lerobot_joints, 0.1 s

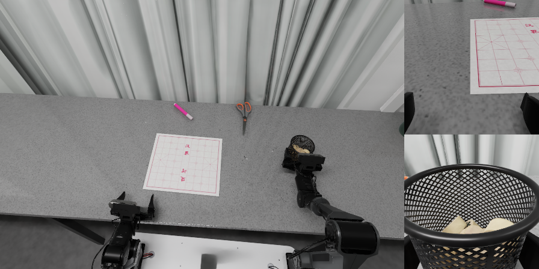R joints 0 86 -24 3 -44 -2, 388 -320 77, 97 -3 -23, -3 -100 -1, 84. L joints -2 -1 2 -1 21 3, 173 299 41, 94 -1 -34, -4 -100 -8, 100. Camera -116 43 905, 56 3 -82, 6 -100 0
{"right_j1.pos": -0.4, "right_j2.pos": 86.3, "right_j3.pos": -24.4, "right_j4.pos": 2.5, "right_j5.pos": -44.0, "right_j6.pos": -2.5, "right_grip.pos": 84, "left_j1.pos": -1.7, "left_j2.pos": -0.6, "left_j3.pos": 1.8, "left_j4.pos": -1.2, "left_j5.pos": 21.4, "left_j6.pos": 3.2, "left_grip.pos": 100}

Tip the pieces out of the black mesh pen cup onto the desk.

{"right_j1.pos": -0.3, "right_j2.pos": 86.4, "right_j3.pos": -24.6, "right_j4.pos": 3.0, "right_j5.pos": -44.5, "right_j6.pos": -3.2, "right_grip.pos": 60, "left_j1.pos": -1.7, "left_j2.pos": -0.6, "left_j3.pos": 1.8, "left_j4.pos": -1.2, "left_j5.pos": 21.4, "left_j6.pos": 3.2, "left_grip.pos": 100}
